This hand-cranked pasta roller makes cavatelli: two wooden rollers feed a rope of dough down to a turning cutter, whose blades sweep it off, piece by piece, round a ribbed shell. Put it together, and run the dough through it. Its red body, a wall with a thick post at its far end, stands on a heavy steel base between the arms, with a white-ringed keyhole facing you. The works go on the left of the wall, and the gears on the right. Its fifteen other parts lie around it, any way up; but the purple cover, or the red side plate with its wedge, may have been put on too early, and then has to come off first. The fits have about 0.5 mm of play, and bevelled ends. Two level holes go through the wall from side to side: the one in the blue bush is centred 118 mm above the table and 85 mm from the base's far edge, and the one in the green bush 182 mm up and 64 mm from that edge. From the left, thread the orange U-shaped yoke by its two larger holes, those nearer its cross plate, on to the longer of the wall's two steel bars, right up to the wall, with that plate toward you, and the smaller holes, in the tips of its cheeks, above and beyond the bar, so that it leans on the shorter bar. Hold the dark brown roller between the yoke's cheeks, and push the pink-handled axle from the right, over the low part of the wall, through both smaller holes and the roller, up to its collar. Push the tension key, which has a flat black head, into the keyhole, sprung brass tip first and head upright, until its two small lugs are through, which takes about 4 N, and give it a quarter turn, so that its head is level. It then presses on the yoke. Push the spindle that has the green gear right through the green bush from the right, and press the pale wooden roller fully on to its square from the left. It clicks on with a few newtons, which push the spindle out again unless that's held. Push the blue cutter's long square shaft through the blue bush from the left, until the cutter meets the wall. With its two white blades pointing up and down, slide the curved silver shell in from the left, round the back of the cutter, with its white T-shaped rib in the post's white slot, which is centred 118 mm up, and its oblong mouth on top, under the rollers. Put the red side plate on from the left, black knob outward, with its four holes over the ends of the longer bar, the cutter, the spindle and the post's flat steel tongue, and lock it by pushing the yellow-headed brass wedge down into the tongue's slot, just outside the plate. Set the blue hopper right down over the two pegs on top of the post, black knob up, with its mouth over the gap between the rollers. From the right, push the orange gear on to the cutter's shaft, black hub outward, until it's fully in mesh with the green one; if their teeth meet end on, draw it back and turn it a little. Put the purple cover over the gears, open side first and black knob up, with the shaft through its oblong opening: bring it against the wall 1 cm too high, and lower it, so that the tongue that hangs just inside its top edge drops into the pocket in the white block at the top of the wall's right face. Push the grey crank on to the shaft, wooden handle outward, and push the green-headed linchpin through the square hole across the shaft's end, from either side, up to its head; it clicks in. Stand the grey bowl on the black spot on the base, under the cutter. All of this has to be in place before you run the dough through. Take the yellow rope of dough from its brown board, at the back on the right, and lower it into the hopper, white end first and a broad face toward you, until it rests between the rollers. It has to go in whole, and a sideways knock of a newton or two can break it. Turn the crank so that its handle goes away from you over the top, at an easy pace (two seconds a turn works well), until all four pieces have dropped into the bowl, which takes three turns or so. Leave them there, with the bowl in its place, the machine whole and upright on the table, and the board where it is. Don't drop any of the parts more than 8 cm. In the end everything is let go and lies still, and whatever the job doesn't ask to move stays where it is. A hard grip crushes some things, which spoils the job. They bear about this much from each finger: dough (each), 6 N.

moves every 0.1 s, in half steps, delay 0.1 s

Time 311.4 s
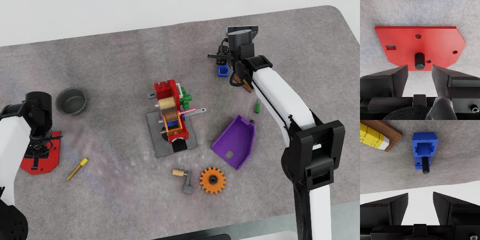C568 R541669383502567574400495506038 L386684302451587492515499401036

L491516499
L492514501
L491514499
L490514498
L491510499
